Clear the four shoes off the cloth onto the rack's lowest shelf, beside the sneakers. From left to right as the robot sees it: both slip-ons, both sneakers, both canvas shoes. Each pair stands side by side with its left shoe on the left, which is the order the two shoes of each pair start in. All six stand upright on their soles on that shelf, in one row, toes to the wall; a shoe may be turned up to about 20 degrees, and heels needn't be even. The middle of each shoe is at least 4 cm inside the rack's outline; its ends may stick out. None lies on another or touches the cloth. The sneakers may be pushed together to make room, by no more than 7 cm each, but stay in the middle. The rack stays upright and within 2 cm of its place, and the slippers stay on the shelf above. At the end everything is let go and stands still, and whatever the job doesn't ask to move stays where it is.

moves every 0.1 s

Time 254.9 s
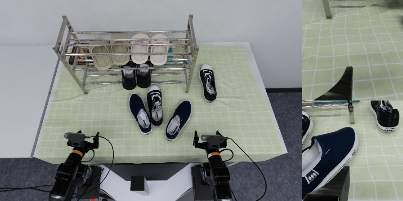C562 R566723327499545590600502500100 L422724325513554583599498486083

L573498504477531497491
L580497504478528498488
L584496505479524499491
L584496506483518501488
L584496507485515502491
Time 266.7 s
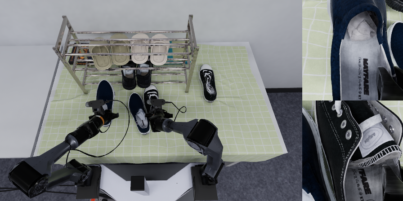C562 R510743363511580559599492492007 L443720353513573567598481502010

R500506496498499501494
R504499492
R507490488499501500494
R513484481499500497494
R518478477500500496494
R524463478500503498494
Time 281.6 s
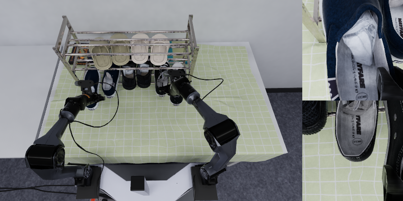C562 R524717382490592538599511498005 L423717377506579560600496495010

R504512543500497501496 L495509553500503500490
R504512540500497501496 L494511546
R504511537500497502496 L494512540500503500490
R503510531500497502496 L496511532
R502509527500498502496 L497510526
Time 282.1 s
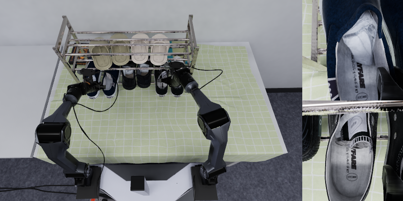C562 R526722397489592537599511502005 L421721395508579560600496492010

R500510519 L499511517
R498511513 L500513511
R498508507 L500510505
R498503506 L500506503
R498499506502500503523 L500501502501500500517
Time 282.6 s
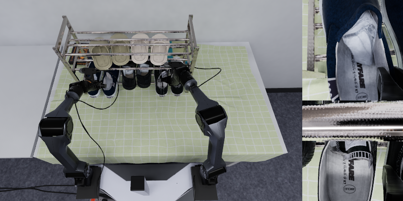C562 R526725400489593536599510503008 L421725399509580560600496491012

R498500505502500503523 L500500502501500500517
R498501504501500503515 L500501501501500499512
R500506499 L501510494496500498500
R500507497498501502500 L501513492495500498500
R500507497 L501513492495500499500
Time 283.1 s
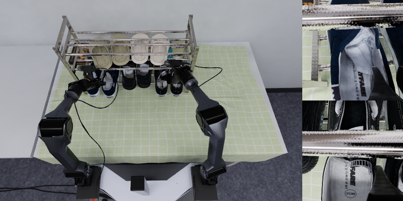C562 R526723402487591539599512504026 L420722401509577564600496491026

R500507497 L502512492495500500500
R500506497 L501510494496500500500
R500504498 L501507496
R500503499 L500505498
R500502499 L500504499
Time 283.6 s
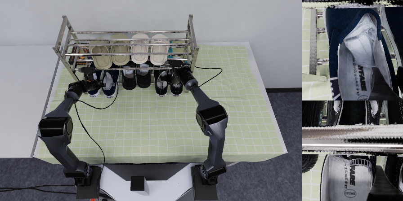C562 R526724402487591539599513503026 L420724400509579561600496491026

R500502499 L500502500
hold
hold
hold
hold
R500490497 L500490498
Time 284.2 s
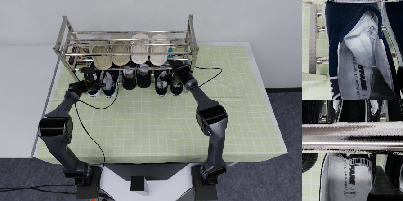C562 R526725402487591538599513503026 L420725399509579560600496492026

R500480493 L500480495
R501468481501497496500 L498466483
R501455470503494493500 L497453472
R506452456504492491500 L494448459503501500500
R511456445503491489500 L490453448
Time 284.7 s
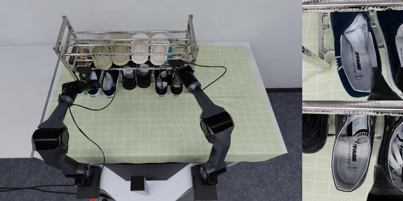C562 R526711392490591540599507509026 L419711389509579560600496491026

R517466446500498496522 L488465447501500500522
R520473451497505504522 L489474452501500500522
R516482465497508507532 L492483465501500499533
R512488475496508508523 L494488475501501499523
R507494486497505505511 L498492486501501499512
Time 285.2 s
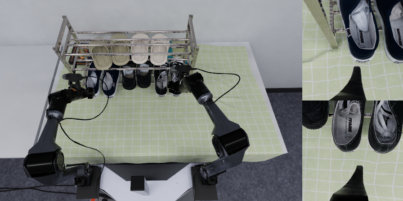C562 R531702376487591539599511506069 L415703374509579560600496492068

R505497492498503502500 L500494493
R503498495 L501495497
R503498496 L500496498
R503498497 L501496499
R502497497 L501496499
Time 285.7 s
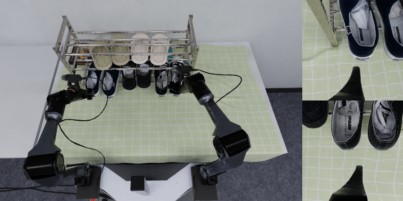C562 R532702375487591538599513505070 L415702372509579560599495491069

R502498497 L501496499
R502498498 L500497500
L500499500
hold
hold
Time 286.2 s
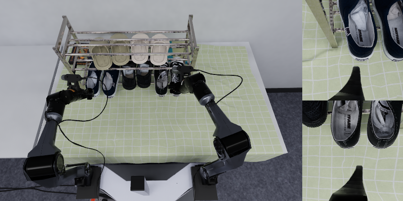C562 R532701374487592538599513504070 L415701372510579561599495491069

hold
hold
hold
hold
hold
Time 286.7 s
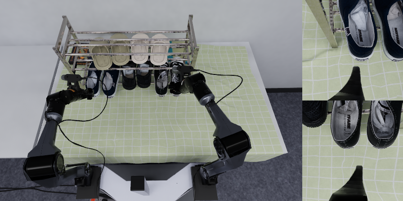C562 R532701374487592538599513504070 L415701372510579561599495491069

hold
hold
hold
hold
hold
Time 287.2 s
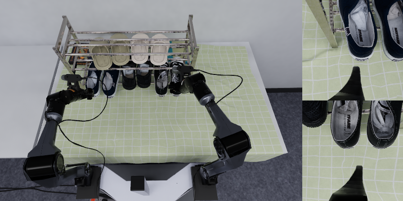C562 R532701374487592538599513504070 L415701372510579561599495491069

done
